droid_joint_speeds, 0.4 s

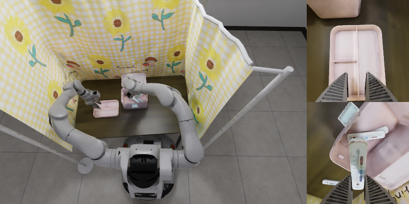R joints 41 12 -128 -71 23 -29 63, 601 51 190, 38 -22 -90, 67 74 10, 27. L joints -32 66 132 -69 -32 -5 -63, 508 423 85, 3 -26 -97, -100 -9 0, 40. Camera -155 -40 1425, 47 0 -88, 2 -100 1

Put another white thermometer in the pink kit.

[-0.30, 0.15, 0.03, 0.64, -0.07, 0.42, 0.05, 0.82, 0.00, 0.00, 0.00, 0.00, 0.00, 0.00, 0.00, 0.67]
